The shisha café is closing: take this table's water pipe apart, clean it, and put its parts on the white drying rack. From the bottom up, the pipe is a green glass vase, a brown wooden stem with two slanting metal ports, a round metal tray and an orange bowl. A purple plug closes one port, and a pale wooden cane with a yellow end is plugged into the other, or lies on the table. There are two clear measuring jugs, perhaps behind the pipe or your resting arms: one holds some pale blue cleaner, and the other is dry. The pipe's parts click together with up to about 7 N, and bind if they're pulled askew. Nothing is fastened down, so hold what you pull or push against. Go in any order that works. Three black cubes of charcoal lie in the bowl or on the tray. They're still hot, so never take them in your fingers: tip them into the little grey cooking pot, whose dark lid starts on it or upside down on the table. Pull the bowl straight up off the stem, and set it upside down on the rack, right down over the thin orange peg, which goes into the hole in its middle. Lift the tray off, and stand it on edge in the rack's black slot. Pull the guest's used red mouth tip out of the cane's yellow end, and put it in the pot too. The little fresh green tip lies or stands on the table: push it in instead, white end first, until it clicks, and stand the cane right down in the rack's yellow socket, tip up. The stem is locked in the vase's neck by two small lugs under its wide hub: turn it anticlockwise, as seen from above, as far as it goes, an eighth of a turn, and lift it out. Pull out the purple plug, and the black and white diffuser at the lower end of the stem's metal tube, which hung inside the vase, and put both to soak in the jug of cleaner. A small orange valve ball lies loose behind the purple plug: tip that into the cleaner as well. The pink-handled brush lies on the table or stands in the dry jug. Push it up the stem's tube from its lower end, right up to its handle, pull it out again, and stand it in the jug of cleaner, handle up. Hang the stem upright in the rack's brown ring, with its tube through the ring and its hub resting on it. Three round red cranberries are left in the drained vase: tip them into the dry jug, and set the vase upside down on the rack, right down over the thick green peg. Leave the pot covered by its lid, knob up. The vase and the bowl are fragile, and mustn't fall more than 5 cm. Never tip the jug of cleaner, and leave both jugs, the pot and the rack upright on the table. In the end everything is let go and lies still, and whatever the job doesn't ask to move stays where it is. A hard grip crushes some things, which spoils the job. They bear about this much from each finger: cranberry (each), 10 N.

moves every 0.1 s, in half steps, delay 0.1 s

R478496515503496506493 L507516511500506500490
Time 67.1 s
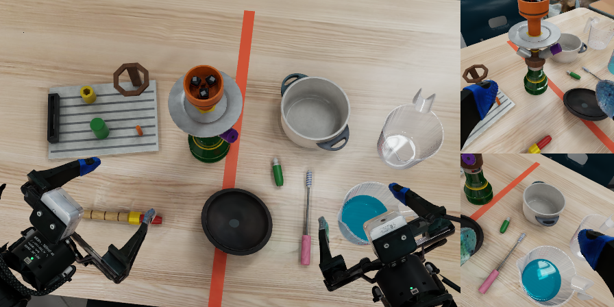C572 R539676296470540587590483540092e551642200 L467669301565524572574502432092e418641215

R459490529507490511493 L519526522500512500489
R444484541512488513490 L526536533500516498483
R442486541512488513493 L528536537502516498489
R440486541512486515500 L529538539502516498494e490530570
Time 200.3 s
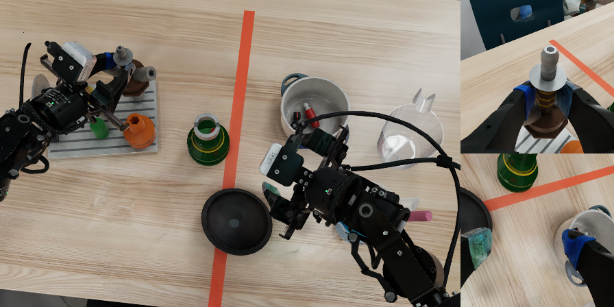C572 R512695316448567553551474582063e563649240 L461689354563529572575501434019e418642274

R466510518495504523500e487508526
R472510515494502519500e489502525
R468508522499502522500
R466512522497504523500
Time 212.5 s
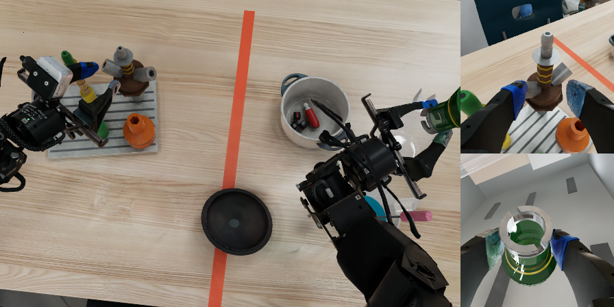C572 R576685328584496553449465578040e546651262 L455686347563529572575501434037e410638268

R453478509503486506490
R433492516503480508490
R422498519503476506490
R441498515502482504490e486514487
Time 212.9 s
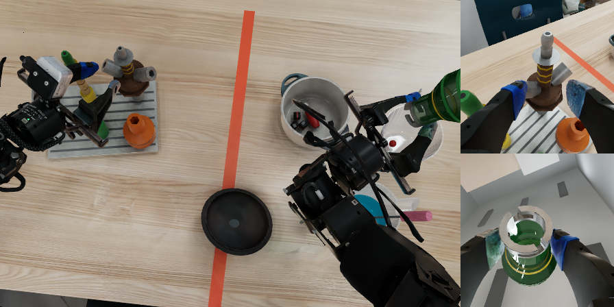C572 R566682330578497562442462572040e548652260 L455686347563529572575501434037e410638268

R441500513502482504490e482516486 L512490503500504502516
R433506512501482508490 L525478505498506504516
R421504517503478508490 L531470508498508504509
R445500514503484506490 L521472510502506502500
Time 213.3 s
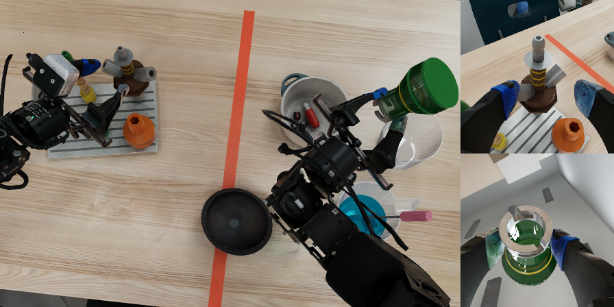C572 R554682333570497571434460563040e545654258 L459684347565532569573501432052e410637269

R445502514503484506490 L531466508500510502516
R434502520504480504490 L549460506496516504516
R420502523507476505490e464508504 L565444509498518504509
R448500516504486504490e474508501 L543460507500512502500
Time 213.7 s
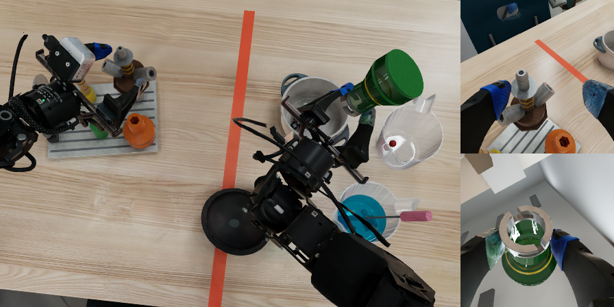C572 R542682337559496581426457552040e541654259 L466678348568536563567502426068e410635271

R453508509501488506490 L547460505500508502515
R437510513499482508490 L556462500495508507515
R422508519499476508490 L570448500497510506509
R443500515501482506490 L547458503500508502500
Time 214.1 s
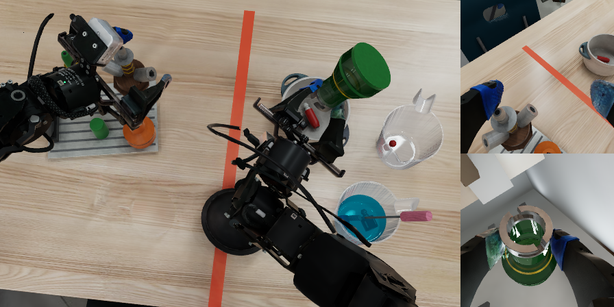C572 R531684338551500586424454545040e537655260 L476672348570542558563502422082e411634274

R449498514503484506490 L546466497498500502508
R433502516501478508490 L555470490493494509508
R420504519499474508490 L576458481491498507505
R441500515501484506490 L555466488e520512514
